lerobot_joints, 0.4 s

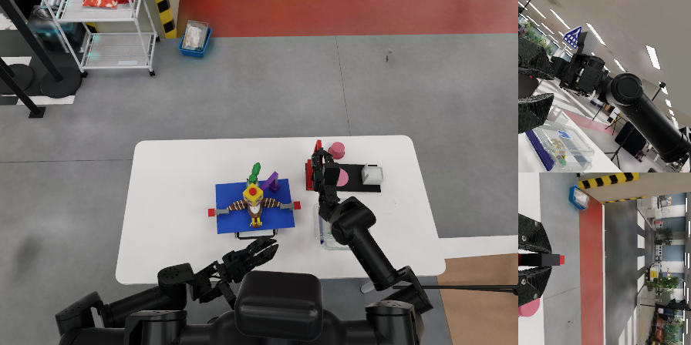R joints -19 -30 26 -106 -44 26 -38, 633 -210 184, 96 -6 -29, -6 -100 1, 15. L joints -15 63 -66 -124 -25 -12 24, 295 -21 209, 47 -88 8, -48 -33 -81, 18. Camera 1 41 1280, 45 -2 -89, -3 -100 1
{"right_j1.pos": -19.0, "right_j2.pos": -29.7, "right_j3.pos": 26.5, "right_j4.pos": -106.4, "right_j5.pos": -43.7, "right_j6.pos": 26.3, "right_j7.pos": -38.5, "right_grip.pos": 16, "left_j1.pos": -14.6, "left_j2.pos": 63.3, "left_j3.pos": -66.0, "left_j4.pos": -124.1, "left_j5.pos": -25.0, "left_j6.pos": -12.1, "left_j7.pos": 23.6, "left_grip.pos": 19}

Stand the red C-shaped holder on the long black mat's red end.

{"right_j1.pos": -18.8, "right_j2.pos": -29.5, "right_j3.pos": 26.6, "right_j4.pos": -106.3, "right_j5.pos": -43.8, "right_j6.pos": 26.4, "right_j7.pos": -38.6, "right_grip.pos": 32, "left_j1.pos": -14.6, "left_j2.pos": 63.3, "left_j3.pos": -66.0, "left_j4.pos": -124.1, "left_j5.pos": -25.0, "left_j6.pos": -12.1, "left_j7.pos": 23.6, "left_grip.pos": 19}
